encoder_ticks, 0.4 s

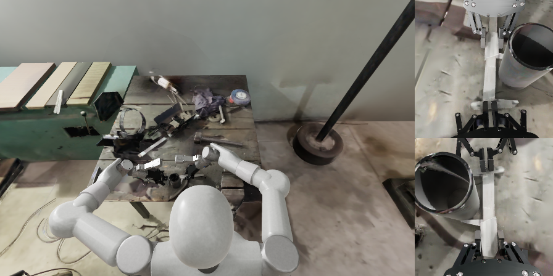R joints 80 9 -96 -60 48 25 49, 465 141 18, -7 60 -79, 99 13 0, 24. L joints -92 62 122 -76 -58 -6 -54, 450 261 13, 16 -69 -71, -98 -22 0, 5. Camera -87 -14 1081, 62 2 -79, 2 -100 -2
2957,2147,955,1368,2591,2335,2609,24,1005,2753,3431,1183,1384,1976,1429,5

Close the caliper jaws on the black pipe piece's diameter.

2955,2126,959,1382,2594,2339,2605,0,1005,2753,3431,1183,1383,1976,1430,5
